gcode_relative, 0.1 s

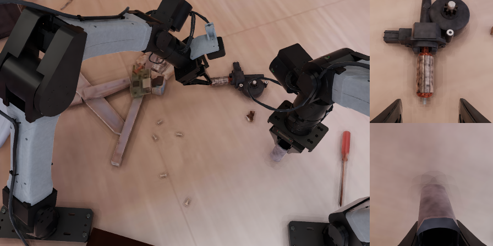R 186 -200 82, -5 2 -100, -63 -77 1, 29. L 386 -22 63, 12 -65 -75, -98 -18 0, 50. Camera -115 6 709, 48 2 -88, 6 -100 0

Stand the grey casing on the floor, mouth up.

T1 G91 G1 X-0.1 Y0.0 Z-3.2 A-0.1 B0.0 C-0.1 S0.0
T2 G91 G1 X0.0 Y0.0 Z0.0 A0.0 B0.0 C0.0 S50.0
